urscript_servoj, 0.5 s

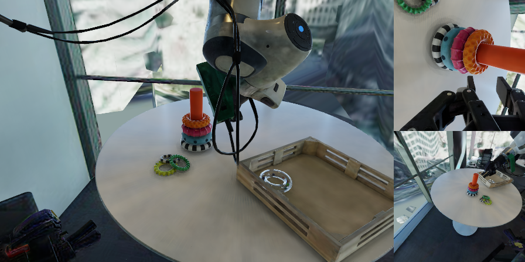R joints -30 34 25 -103 45 127 -27, 669 61 163, 14 72 -68, 13 66 74, 34. Camera 203 -438 458, 55 69 -48, 78 -63 0
servoj([-0.5168, 0.5960, 0.4290, -1.7989, 0.7849, 2.2200, -0.4723])
rq_move(157)

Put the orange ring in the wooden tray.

servoj([-0.5199, 0.6417, 0.4633, -1.8336, 0.8478, 2.2457, -0.5597])
